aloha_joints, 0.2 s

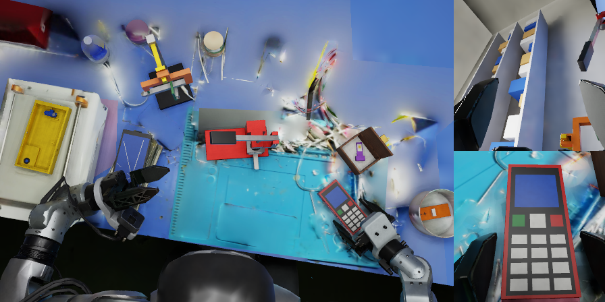R joints 19 -51 6 17 30 -27 44, 153 -263 12, 61 51 -60, 65 -76 1, 68. L joints -2 69 -11 -4 83 -34 71, 197 123 193, 26 -93 25, 52 -8 -85, 70. Camera 159 8 873, 14 0 -99, 4 -100 1
[-0.043, 1.203, -0.186, -0.064, 1.453, -0.588, 1.233, 0.85, 0.328, -0.890, 0.102, 0.305, 0.520, -0.473, 0.759, 0.83]

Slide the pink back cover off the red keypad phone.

[-0.043, 1.203, -0.186, -0.064, 1.453, -0.588, 1.233, 0.86, 0.356, -0.893, 0.105, 0.302, 0.521, -0.466, 0.761, 0.83]
